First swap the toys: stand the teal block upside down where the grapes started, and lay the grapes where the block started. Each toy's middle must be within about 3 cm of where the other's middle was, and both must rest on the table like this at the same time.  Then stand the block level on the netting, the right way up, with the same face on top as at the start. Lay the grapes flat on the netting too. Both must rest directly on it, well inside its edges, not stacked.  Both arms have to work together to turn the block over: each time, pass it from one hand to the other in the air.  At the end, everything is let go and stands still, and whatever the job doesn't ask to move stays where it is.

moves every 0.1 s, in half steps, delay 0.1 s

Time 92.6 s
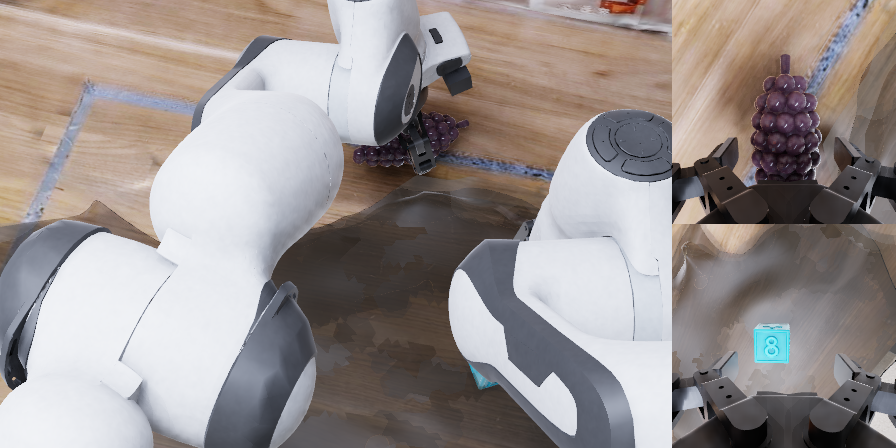C562 R551723338500600500529500404085e556598236 L524755413520598507533500406085e470649307

R503484495 L502506502
R503482495 L502508502
R503482495 L502504502
R503484495 L503504504
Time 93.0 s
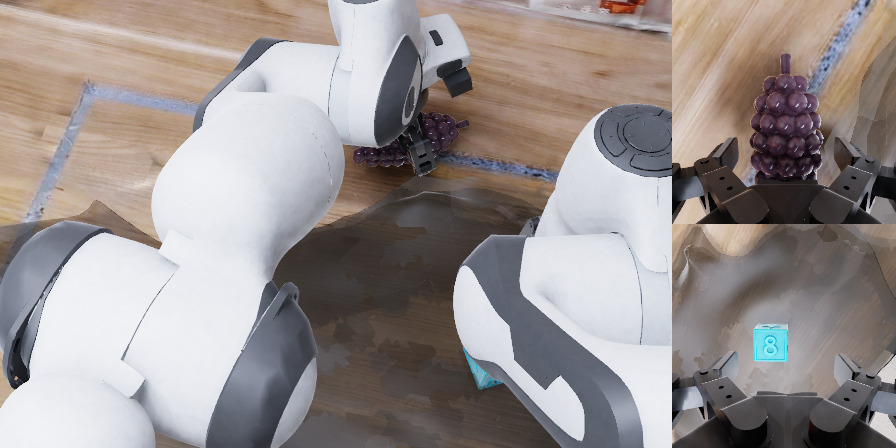C562 R552720337500600500529500404085e556598234 L524756413520598507533500406085e470650307

R503484495 L502506502
R501490496 L502504502
R497496496
hold
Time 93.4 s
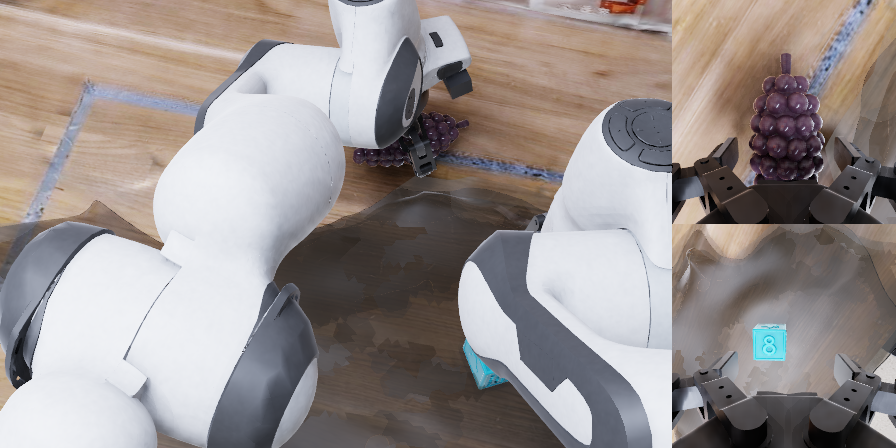C562 R552718337500600500529500404085e556597233 L525757413520598507533500406085e470651307

hold
hold
hold
L500500500500502498460
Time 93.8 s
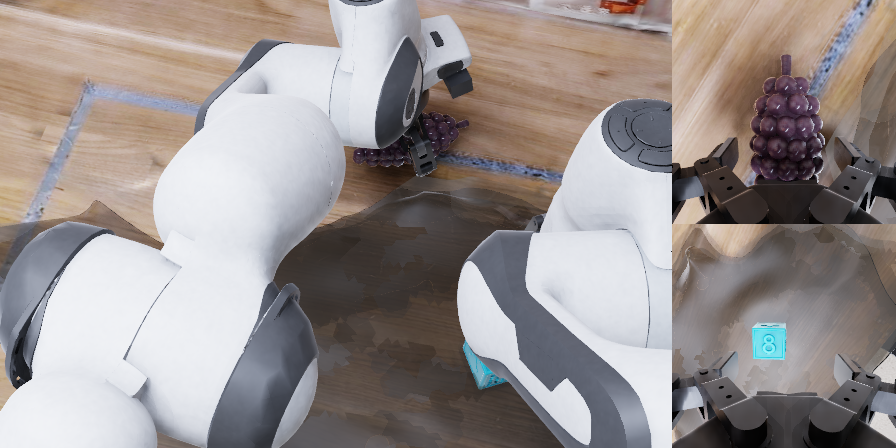C562 R552718336500600500529500404085e556597233 L525757413520598507533500406085e470651307

L500500500500502498460
L500500500500500500460
L500500500500500500460
L502500500500500500460
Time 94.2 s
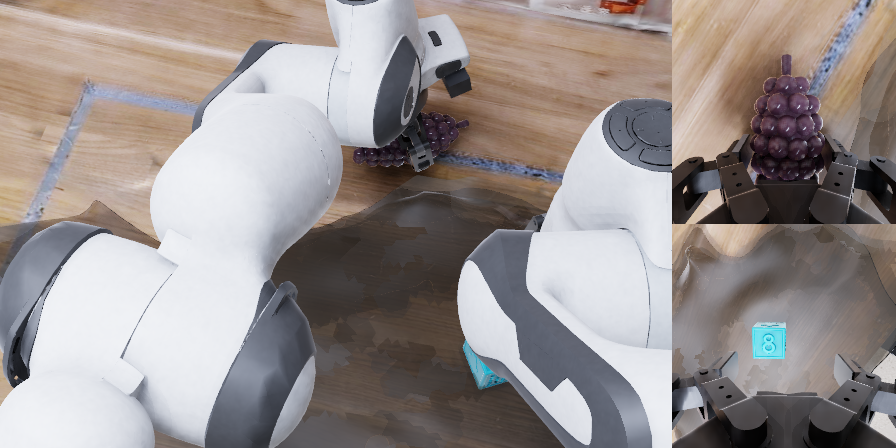C562 R552718336500600500529500404085e556597232 L525757413521597507533500405056e470651307

L500500500500500500460
L498502500500500500460
L500502500500500500460
L500482500500500500460
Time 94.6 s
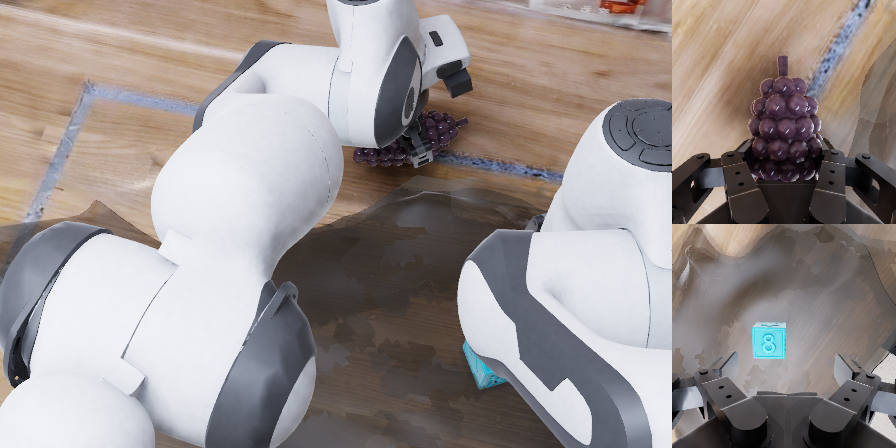C562 R552718336500600500529500404085e556597232 L525757413521597507533500405044e470650307

L500462500
L499438494
L494432489
L491440473500498502490
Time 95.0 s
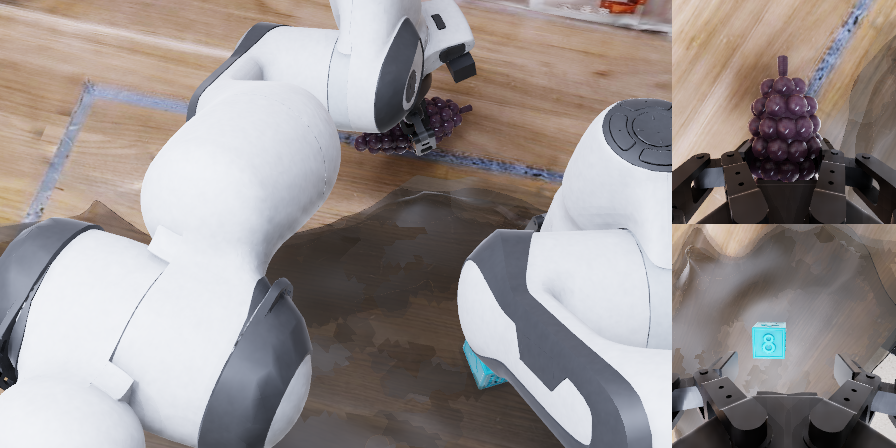C562 R552718336500600500529500404085e556597232 L525748413522597507533500405044e469645305

L488448460500494502490
L484468442500492502490
L481480435500492502490
L480496431500492502490
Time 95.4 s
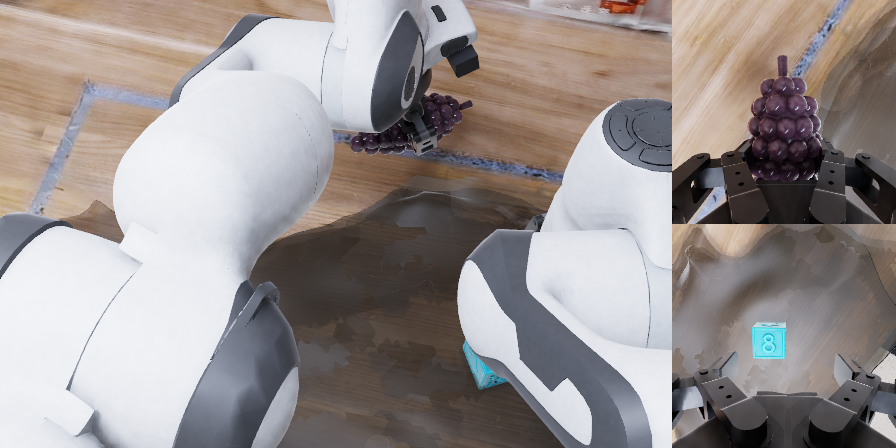C562 R552718336500600500529500404085e556597232 L523738405521597508536500407044e467632299

L480500431500492500490
L482500430500492500490
L480500431502492500490
L480500431502492502490
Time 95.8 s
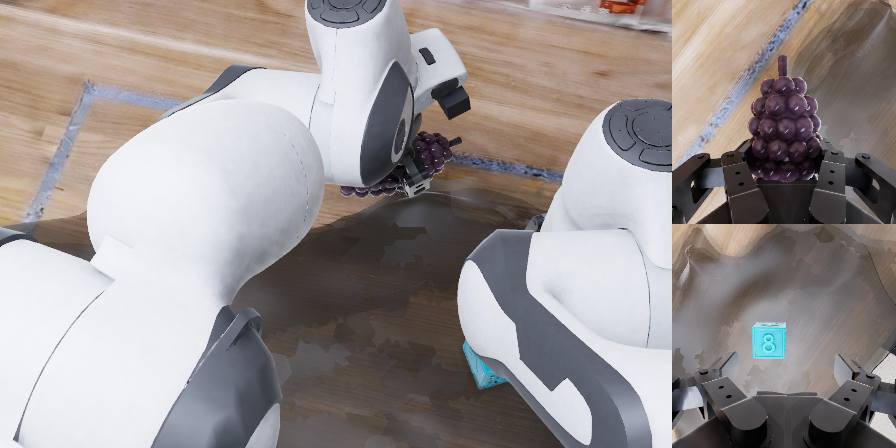C562 R552718336500600500529500404085e556597232 L519738391520597509542499409044e466621291

L482502430500492500490
L480502433500492500490
L481500435500492500490
L482506430500492500490
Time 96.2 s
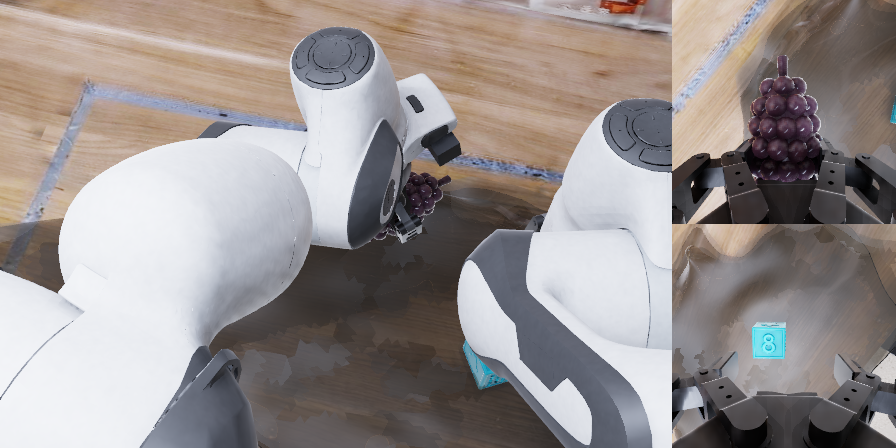C562 R552718336500600500529500404085e556597232 L516738377520598510547499412044e463614283

L482510432502492500490
L483524446502494500490
L487534456500494500490
L495538475
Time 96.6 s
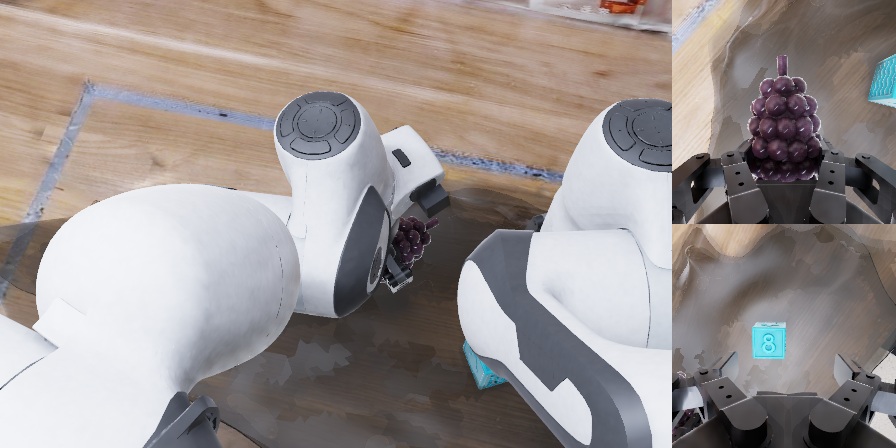C562 R552718336500600500529500404085e556597232 L513742364519597511551500414044e462609277

L497536484
L498530492
L497526496
L498522500
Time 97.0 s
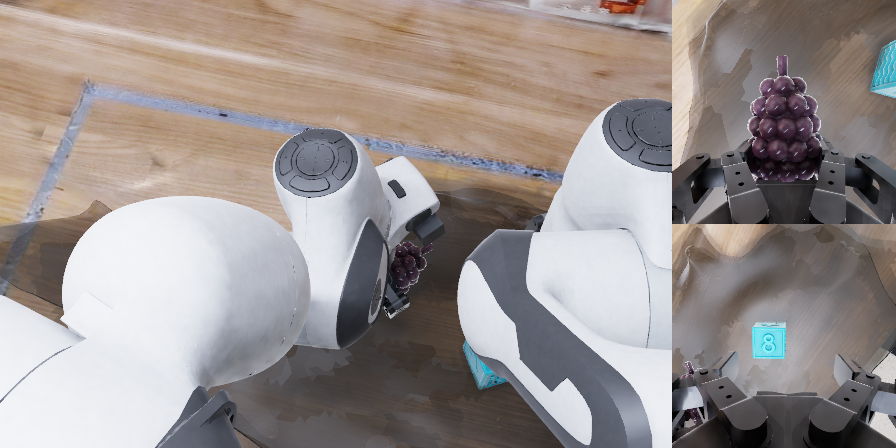C562 R552718336500600500529500404085e556597232 L512749361519598511552500415044e463611279

L500520500
L500516500
L500514502
L500512502
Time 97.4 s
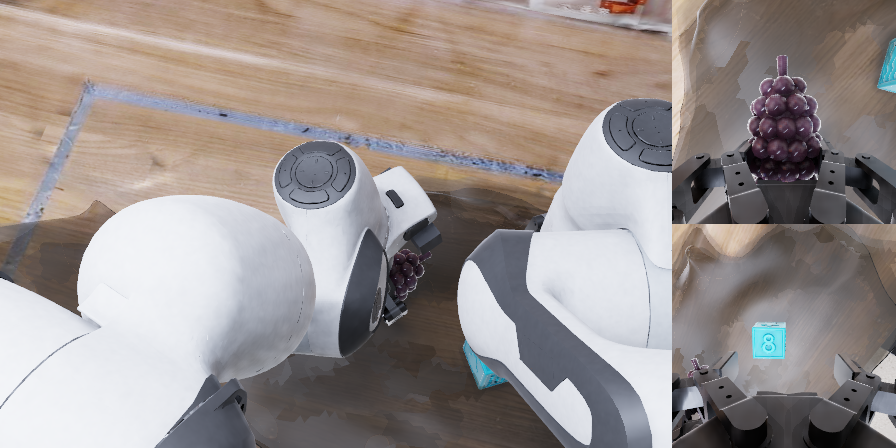C562 R552718336500600500529500404085e556597232 L512753360519598511552500415044e464613281

L500514502
L500514500
L500512502
L500506502
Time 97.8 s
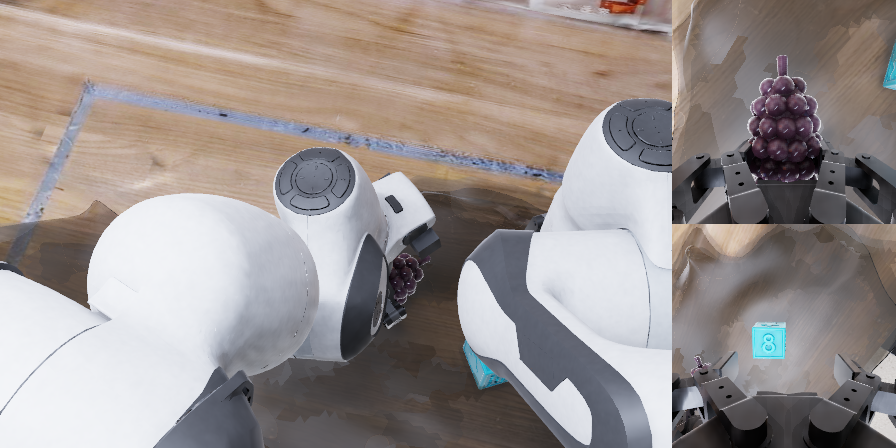C562 R552718336500600500529500404085e556597232 L512755360519598511552500415044e465614283

hold
hold
hold
L500498500500500500540
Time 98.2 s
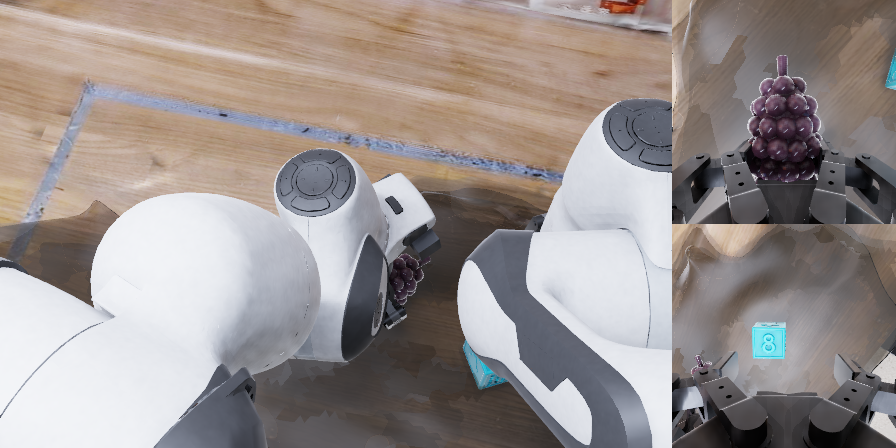C562 R552718336500600500529500404085e556597232 L512756361519598511552500415044e465615283

L500498500500498500540
L500500500500498500540
L500500500500500500533
L498486498500500502524
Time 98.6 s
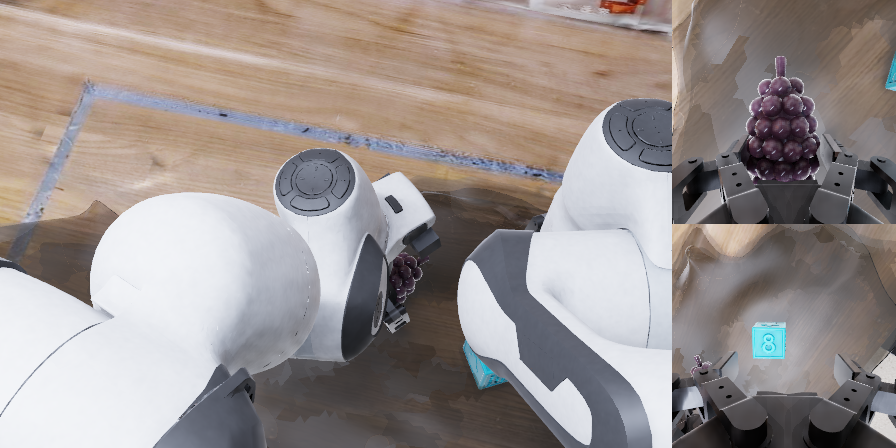C562 R552718336500600500529500404085e556597232 L512756361519597511553499415066e465614283

L493472495500500502514
L490454492500500500505
L486448491
L484448491
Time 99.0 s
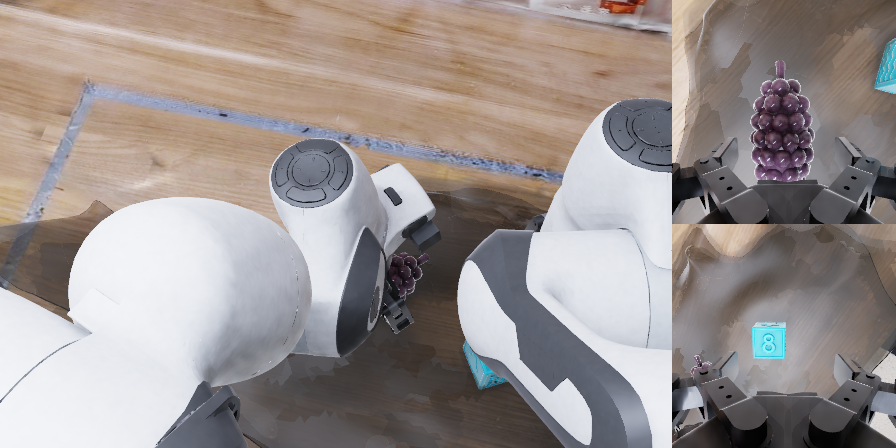C562 R552718336500600500529500404085e556597232 L511749360520597512553500415085e463611279

L486446491
L487444488
L487444488
L486454491
